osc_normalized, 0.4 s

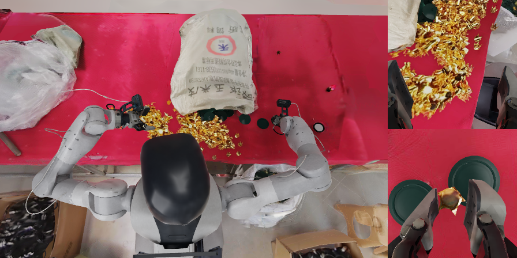R 485 -578 75, 60 -8 -79, -13 -99 0, 27. L 355 129 321, 24 -85 -48, -94 -32 11, 94. Camera -46 -49 1168, 38 -2 -92, -1 -100 2

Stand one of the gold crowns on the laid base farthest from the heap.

[0.038, -0.152, -0.130, 0.000, 0.005, 0.002, 1.00, 0.000, 0.000, 0.000, 0.000, 0.000, 0.000, -0.50]
